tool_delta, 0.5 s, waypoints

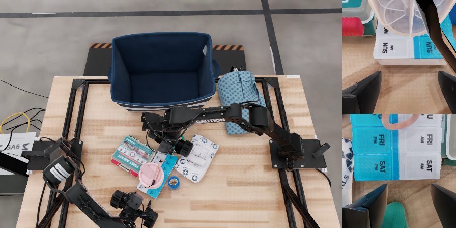R -24 969 305, -17 97 -18, -87 -6 48, 44. L -125 982 109, 30 73 62, 88 4 -48, 58. Camera 1015, -1 90 43, 100 1 0

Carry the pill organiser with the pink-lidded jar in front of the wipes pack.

R513498512500503498499 L511500517501502498499
